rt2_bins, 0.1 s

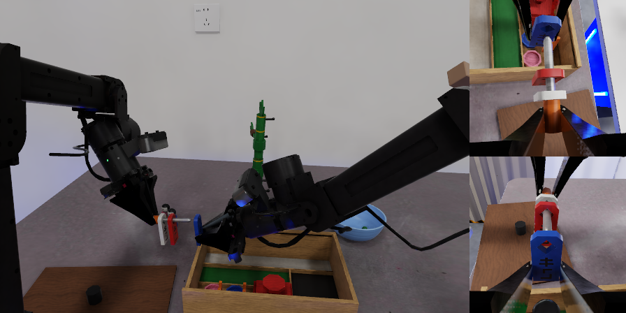R 271 111 132, 1 92 -38, 100 -1 1, 24. L 272 206 158, -21 -54 -82, -97 1 25, 13. Camera -195 -17 478, 92 14 -38, 15 -99 0

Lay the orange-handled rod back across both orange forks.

0 128 129 128 128 128 128 217 128 128 128 128 128 128 255
